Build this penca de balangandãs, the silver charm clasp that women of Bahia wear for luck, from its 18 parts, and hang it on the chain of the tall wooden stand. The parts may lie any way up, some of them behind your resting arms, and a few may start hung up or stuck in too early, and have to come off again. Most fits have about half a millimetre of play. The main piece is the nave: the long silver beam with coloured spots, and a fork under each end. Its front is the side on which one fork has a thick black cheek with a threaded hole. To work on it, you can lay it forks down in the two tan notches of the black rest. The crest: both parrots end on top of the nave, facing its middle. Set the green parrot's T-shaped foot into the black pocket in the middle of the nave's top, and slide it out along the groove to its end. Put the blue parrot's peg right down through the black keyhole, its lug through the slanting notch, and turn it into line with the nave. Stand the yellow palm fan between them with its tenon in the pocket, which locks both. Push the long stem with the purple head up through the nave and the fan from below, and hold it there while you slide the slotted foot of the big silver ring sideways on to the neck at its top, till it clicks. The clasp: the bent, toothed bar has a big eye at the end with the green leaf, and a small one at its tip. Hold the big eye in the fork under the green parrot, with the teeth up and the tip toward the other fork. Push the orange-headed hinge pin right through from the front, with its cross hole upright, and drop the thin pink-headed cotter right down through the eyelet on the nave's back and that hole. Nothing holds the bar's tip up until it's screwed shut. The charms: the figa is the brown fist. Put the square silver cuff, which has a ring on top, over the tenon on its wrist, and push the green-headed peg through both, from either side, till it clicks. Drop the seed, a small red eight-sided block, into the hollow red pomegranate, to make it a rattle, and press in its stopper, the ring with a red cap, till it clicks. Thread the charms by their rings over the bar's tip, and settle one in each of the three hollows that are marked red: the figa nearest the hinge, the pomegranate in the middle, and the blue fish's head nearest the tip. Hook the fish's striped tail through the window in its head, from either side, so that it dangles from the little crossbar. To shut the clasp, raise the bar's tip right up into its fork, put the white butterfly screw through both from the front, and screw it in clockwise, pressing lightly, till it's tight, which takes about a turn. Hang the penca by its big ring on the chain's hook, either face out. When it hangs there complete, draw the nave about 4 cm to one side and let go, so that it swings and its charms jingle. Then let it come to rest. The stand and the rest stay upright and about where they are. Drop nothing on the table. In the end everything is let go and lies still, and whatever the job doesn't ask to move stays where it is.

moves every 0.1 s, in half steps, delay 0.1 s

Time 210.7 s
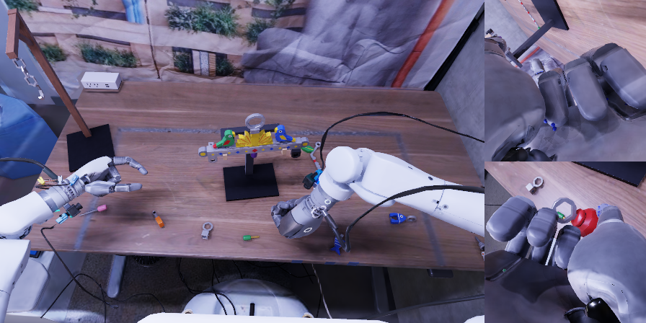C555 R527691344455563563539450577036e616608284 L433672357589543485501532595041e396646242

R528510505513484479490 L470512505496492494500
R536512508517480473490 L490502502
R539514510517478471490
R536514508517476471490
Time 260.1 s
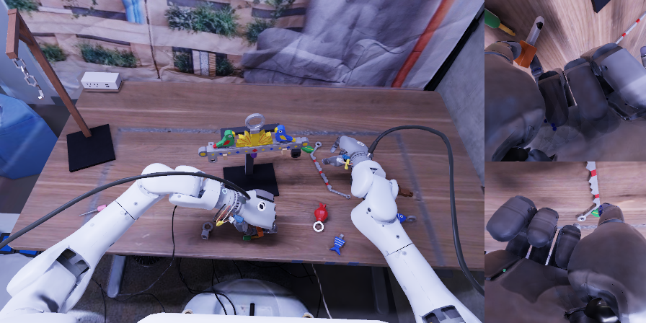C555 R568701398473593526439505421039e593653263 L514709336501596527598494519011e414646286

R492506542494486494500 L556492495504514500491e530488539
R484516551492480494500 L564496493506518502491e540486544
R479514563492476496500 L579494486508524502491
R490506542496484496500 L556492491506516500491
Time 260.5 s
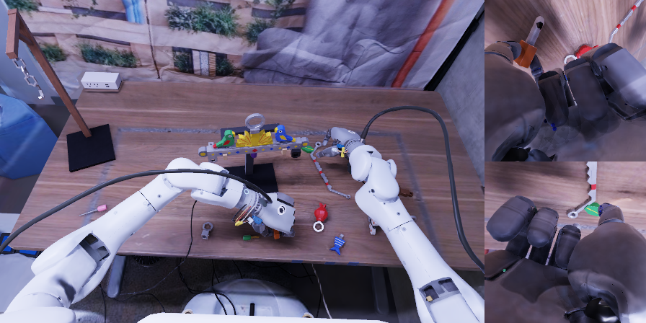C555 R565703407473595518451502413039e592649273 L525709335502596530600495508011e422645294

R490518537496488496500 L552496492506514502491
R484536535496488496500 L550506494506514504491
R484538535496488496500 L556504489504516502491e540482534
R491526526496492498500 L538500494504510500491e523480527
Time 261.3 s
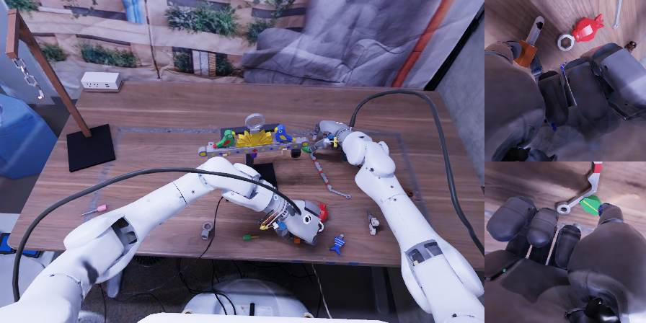C555 R561710417473596511462500407039e587643287 L538713334504594535600498495011e433643301

L504512494
L504510496
L504510496
L504512496
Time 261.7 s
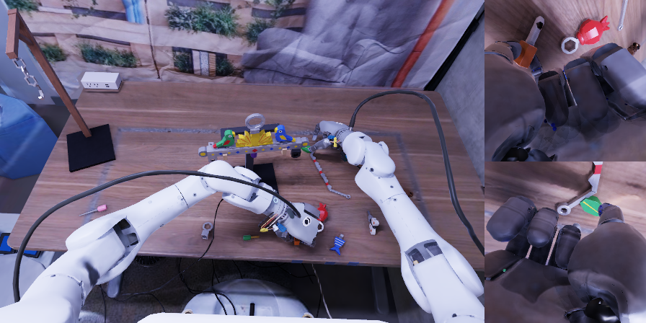C555 R561710417473596511462500407039e587642287 L538716333504594535600498495011e434643301

L504514496
L504508496
L502502496
L502498496
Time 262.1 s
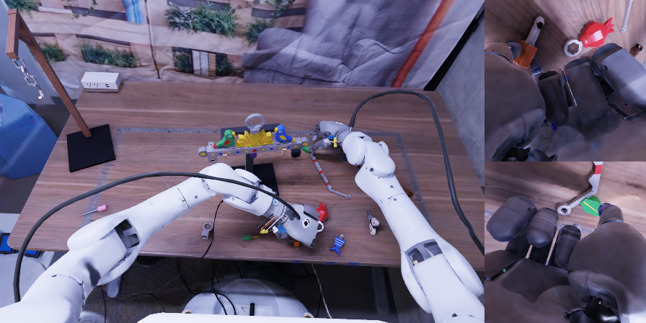C555 R561710417474596511462500407039e587642287 L539718333504594535600498495011e434644301

L502498496
L502498496
L502498496
L502498496
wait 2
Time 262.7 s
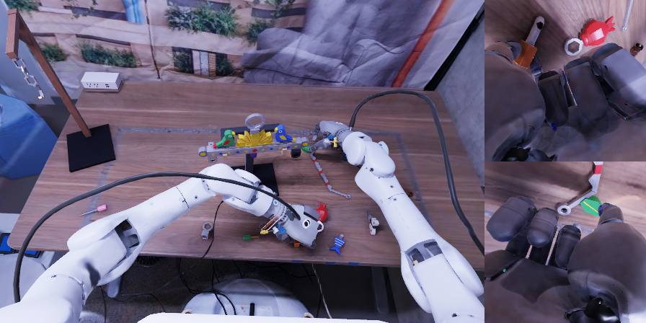C555 R561710417474596511462500407039e587642287 L539718333504594535600498495011e434644301

hold
hold
L500500500500502500514
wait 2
L500500502500500500493
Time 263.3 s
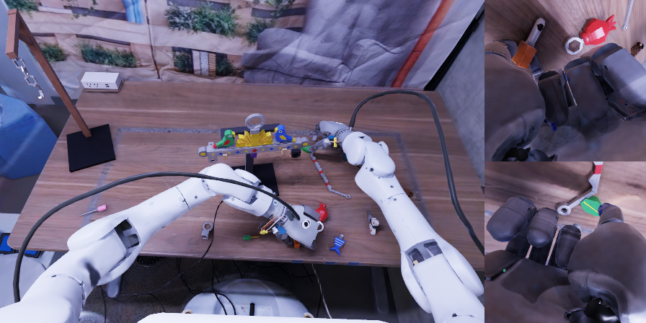C555 R561710417474596511462500407039e587642287 L539718333505594534600497494019e434644301

L500500502500500500491
hold
hold
hold
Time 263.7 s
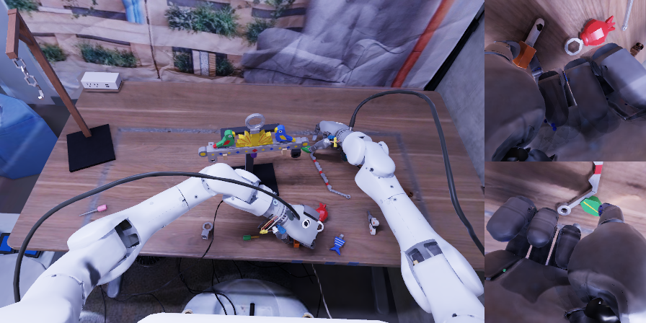C555 R561710417474596511462500407039e587642287 L539718333505594534600497494013e434643301

hold
L500498502500500500509
L500496504500500500509
L500494504500500500513
L500494504500500500510
L500496504500500500505
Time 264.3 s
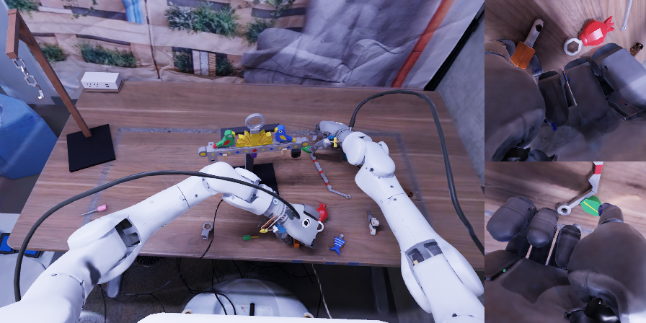C555 R561710417474596511462500407039e587642287 L539718333504594534600498494025e435643301

L500496504
hold
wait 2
R496514500502500496500
R492526502502500494500
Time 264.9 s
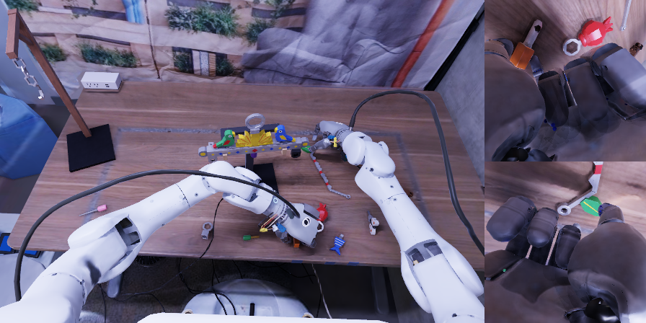C555 R561711417474596511462500407039e587643287 L539717334504594534600498494027e435643302

R488532501
R494524500500500496500
R498516502
R498516502
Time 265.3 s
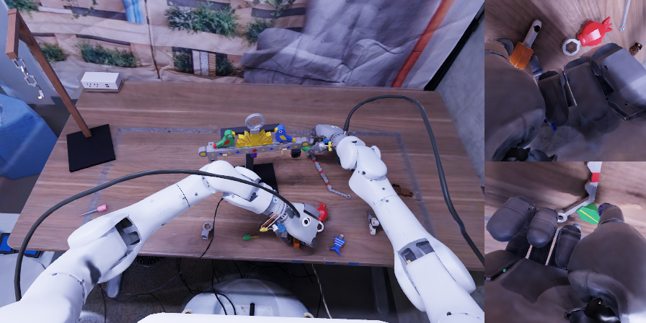C555 R559715417477597512462502407039e584643288 L539717334504594534600498494027e435643302

R498516502
R496514502
R496508502500500500490
R496504502500500500490
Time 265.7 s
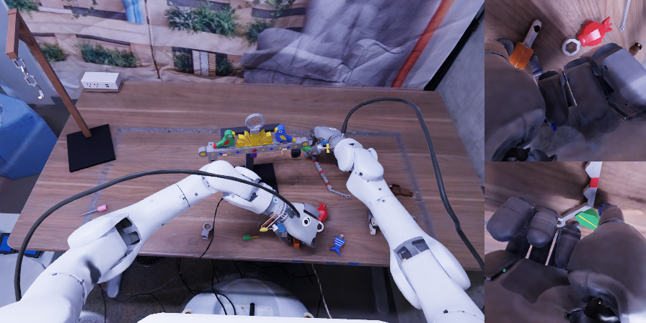C555 R559718418477597512462502407038e582643289 L539717334504594534600498494027e435643302

R496504500500500500490
R498502502
R498502502500500498494
hold
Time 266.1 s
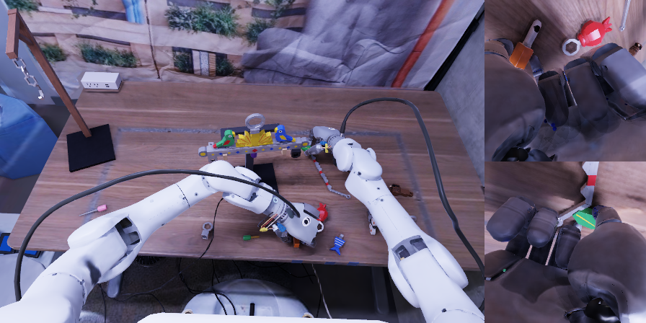C555 R558718418477597512462502407024e582643290 L539717334504594534600498494027e435643302

R500502500500500500479
R502502500500500500481
R502500500500500500482
R502500500500500500482
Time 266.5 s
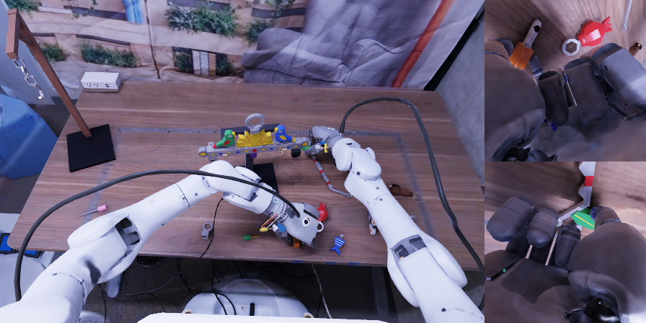C555 R558718419477597512463502407021e581643290 L539717334504594534600498494027e435643302

R502500500500500500482
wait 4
L500484498
L498466496
L498444494498498498500
L496432492494494496500
L496454496496496496500
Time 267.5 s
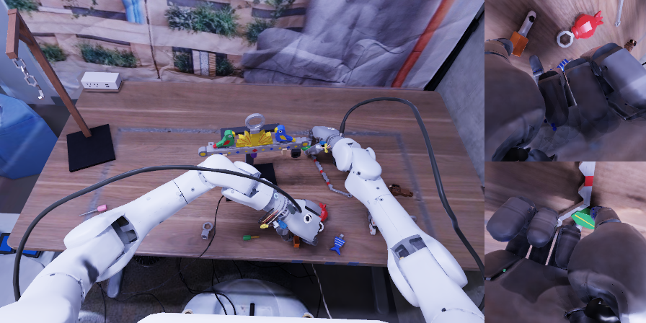C555 R558718419477597512463502407021e581643290 L538709332504594532600497495027e433642302

L493472486488490495500e476498495
L491474470476482491500e467506483
L485474469469478487500
L481474471469478487500
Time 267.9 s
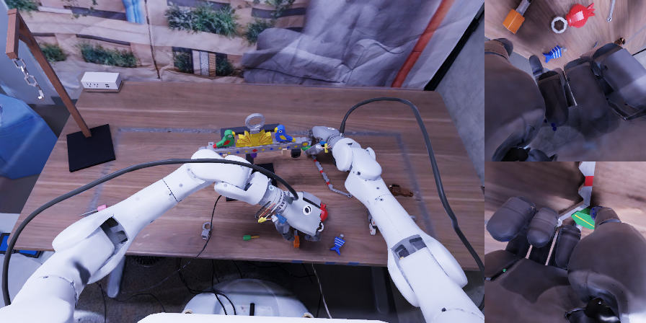C555 R558718419477597512463502407021e582643290 L538700329508597521599491505027e428642300

R500484500 L479472477469478487500
R500468500 L481470481469478487500
R494442496 L477474487471478487500
R489428488 L478478491473478489500
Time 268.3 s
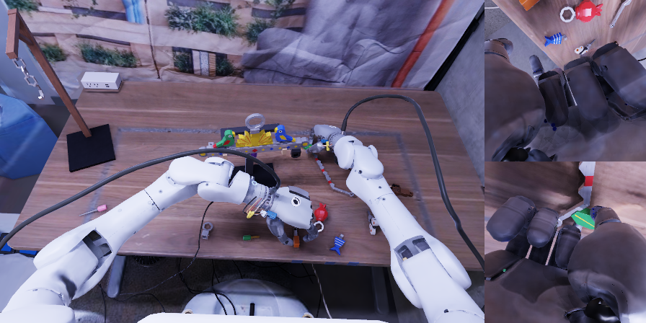C555 R558715418477597511462502407021e583643289 L535693324516599501596484522027e421645294

R490442490500498500490 L482488493482484493500
R485464469498494502490 L482490497484486493505
R477476445496492502490 L482484497482486491505
R475478431496492502490 L478484501480484491500
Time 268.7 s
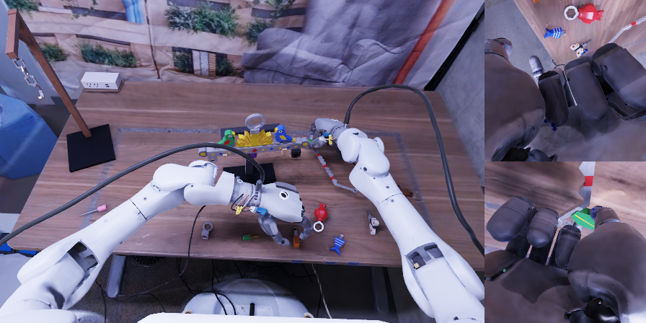C555 R557705413477597509464500407021e588644285 L532688324523597490592482535030e416646289

R480486455498494502490 L486494499488490497500
R480488455498492502490 L484496501490490496500
R479486443498492502490 L482486503486488491500
R475484429498490502490 L474486507482484491500
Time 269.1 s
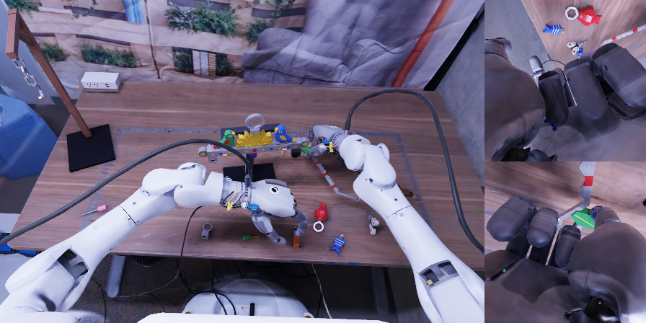C555 R553702403475597506468498405021e594646277 L529685324529594482588481544031e412646285

R482490451498492502490 L480496505488490495500
R480492451498490502490 L480496505488490495500
R477488441498486502490 L476488507484486491500
R471490427498484502490 L468490511482484491500
